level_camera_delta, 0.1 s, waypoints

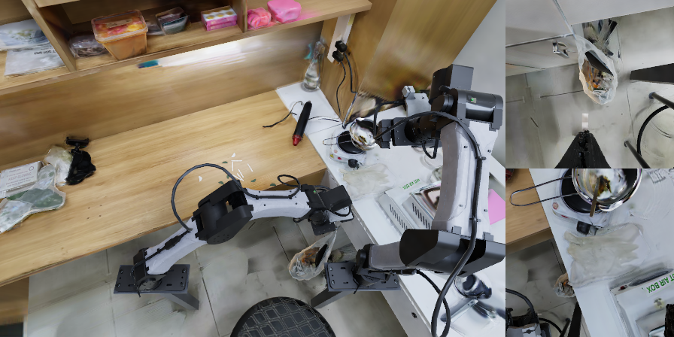R 373 549 442, 1 89 45, 100 -1 1, 94. L 239 863 335, 37 92 12, 20 5 -98, 2. Camera 857, 0 84 54, 100 0 0

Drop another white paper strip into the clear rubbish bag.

R500500500 L534477501498488483498
